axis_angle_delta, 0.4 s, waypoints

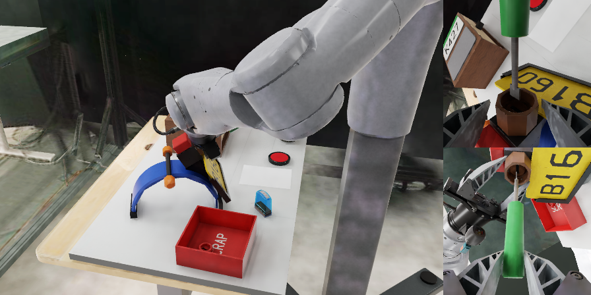R 275 -52 247, 24 91 -35, -44 -22 -87, 20. L 387 4 181, 15 -68 -72, -59 52 -61, 56. Camera 131 865 680, 20 -85 -49, -97 -23 0

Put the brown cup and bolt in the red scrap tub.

right position: 1.3 0.6 -0.8; rotation: -0.06 0.14 0.99 0.9; gripper: 0.0
left position: 0.0 -0.2 -0.4; rotation: 0.92 0.39 -0.01 0.2; gripper: 0.0
